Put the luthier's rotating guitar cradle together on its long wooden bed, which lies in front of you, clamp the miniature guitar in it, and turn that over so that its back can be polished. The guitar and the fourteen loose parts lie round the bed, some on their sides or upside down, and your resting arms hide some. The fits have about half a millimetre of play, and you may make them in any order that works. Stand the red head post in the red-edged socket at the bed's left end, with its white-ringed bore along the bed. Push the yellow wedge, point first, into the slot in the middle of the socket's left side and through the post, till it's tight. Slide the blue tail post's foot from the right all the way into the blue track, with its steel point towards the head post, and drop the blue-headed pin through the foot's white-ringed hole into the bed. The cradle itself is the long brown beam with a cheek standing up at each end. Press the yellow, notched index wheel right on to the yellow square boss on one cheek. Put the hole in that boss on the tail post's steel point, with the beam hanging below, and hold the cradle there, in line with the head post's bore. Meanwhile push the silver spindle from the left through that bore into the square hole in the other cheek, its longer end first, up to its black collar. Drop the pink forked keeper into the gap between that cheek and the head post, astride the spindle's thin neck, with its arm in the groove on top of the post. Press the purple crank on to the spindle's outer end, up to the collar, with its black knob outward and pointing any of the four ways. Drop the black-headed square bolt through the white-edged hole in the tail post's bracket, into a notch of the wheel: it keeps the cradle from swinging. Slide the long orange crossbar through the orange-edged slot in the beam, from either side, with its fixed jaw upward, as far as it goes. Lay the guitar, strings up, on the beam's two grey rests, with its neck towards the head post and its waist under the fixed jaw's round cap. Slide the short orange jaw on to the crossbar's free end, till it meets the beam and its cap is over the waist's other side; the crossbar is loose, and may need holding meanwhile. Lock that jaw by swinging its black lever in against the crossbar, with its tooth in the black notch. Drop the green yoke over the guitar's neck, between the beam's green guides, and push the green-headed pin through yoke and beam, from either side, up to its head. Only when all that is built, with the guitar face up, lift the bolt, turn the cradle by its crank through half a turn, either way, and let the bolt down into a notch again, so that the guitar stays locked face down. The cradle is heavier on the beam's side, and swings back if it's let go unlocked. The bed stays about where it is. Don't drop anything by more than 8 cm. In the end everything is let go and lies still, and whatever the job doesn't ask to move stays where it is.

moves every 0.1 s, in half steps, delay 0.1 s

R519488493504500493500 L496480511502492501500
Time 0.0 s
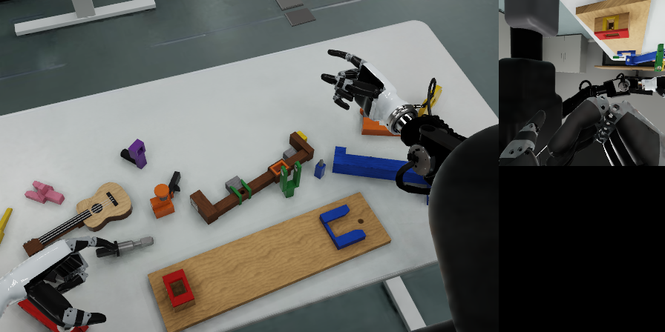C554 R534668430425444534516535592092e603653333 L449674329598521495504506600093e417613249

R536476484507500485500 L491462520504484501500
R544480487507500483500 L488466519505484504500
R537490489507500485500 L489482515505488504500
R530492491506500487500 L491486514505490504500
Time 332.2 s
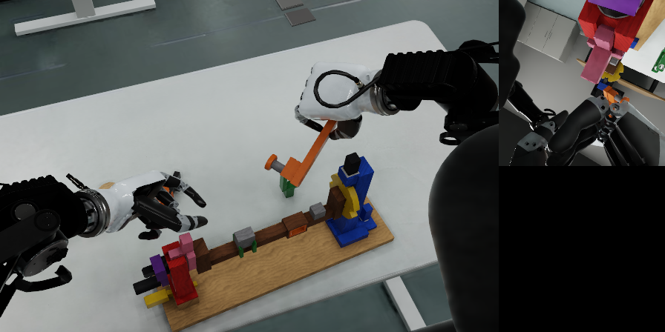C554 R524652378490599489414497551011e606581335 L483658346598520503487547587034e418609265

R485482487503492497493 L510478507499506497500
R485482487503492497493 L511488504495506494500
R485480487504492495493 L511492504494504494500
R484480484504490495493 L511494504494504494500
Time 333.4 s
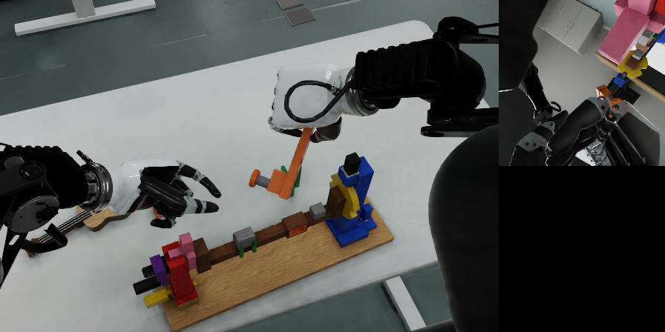C554 R516643369501600492406504535011e599575331 L487651348599508492502556583034e421605273

R485480482504490495493 L502496501491506495500e508484519
R485480482504490495493 L504496501491504495500e510480520
R486482485504492495493 L505486506497506495500
R487484488504492495493 L503492503495506494500
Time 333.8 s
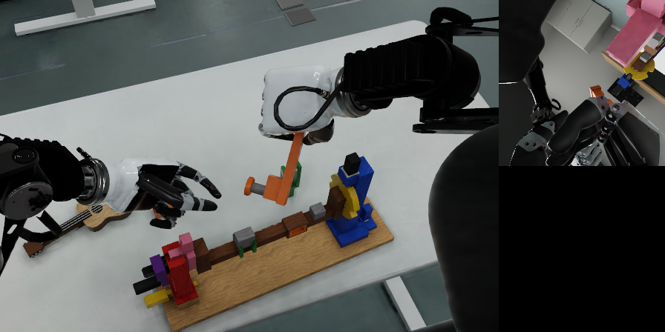C554 R512639364506600495404507528011e597572329 L487649348599503488508561579034e422603277

R492488491503494497493 L502498501495504496500
R494488492503496497493 L507500498
R495488490503496497493 L511500497494502498500e509482511
R493486489503494497493 L512500495492504498500e510480514
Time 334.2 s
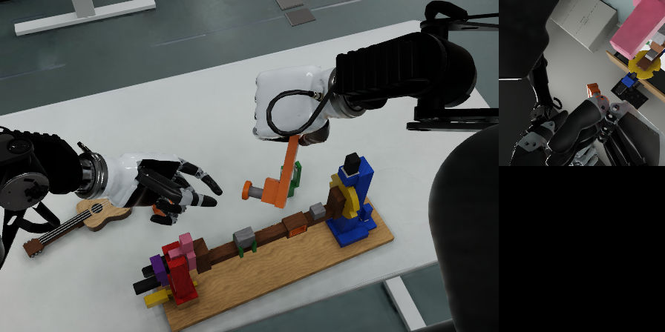C554 R511637362509600496403509524011e595571328 L487650347599500487510565575034e423603278

R497486491503496497493 L512490502
R496488492503496497493 L511496499499504497500
R496490492 L509500497497502497500
R496490492503496497493 L507502498494502498500
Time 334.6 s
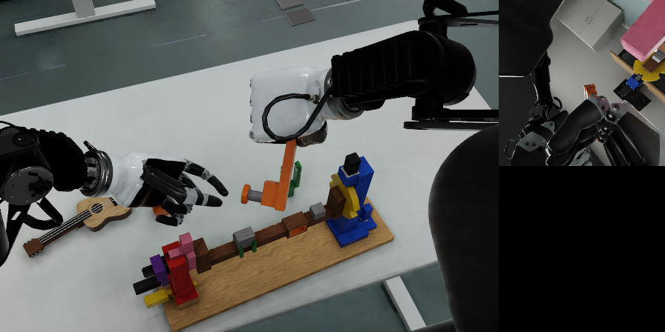C554 R510635360511599498403511522011e594570327 L489648347599498484513565575034e424600280

R498490493 L506504495e509484511
R497490495503496499493 L507502498496502499500e510482509
R497492495 L511492499
R495490494501498498493 L509498499498504499500
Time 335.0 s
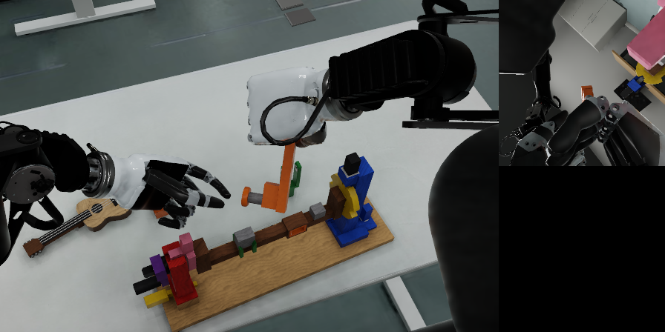C554 R510634359512599499403512519011e593569326 L490648347599497484514567573034e425599282

R496490492501498496493 L507500498
R495490494503496497493 L507500498496502499500
R497492495 L507502498
R497492495503498499493 L507502498496502499500
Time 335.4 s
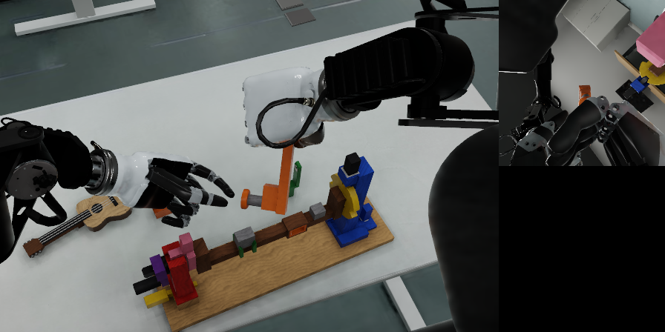C554 R509632357514599500403514518011e593568325 L491647347598495483516568572034e426598282

R498492493503496499493 L508502496e510486509
R497492495 L505502497498502499500e510484509
R499494497 L509492499
L504498499
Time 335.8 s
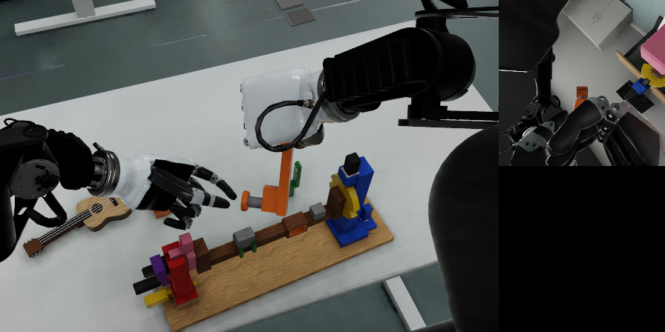C554 R509631356515599501402515516011e592567324 L492647346598494482517569570034e427597283

hold
L503504499
L503504499
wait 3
L504500499
L509500499
L511500497
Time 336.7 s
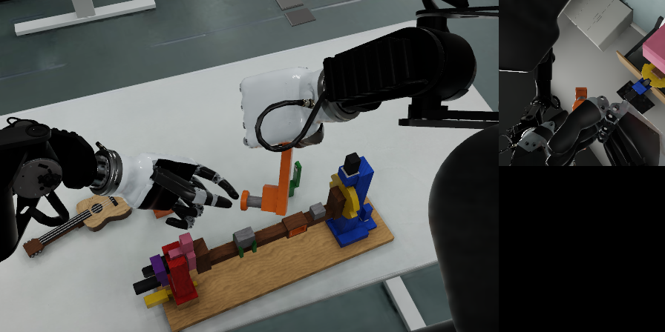C554 R509631356515599502402515516011e592567324 L493648346598494482517569570034e427597284

L511498499499502497500
L511498499
L508500501
L509498499
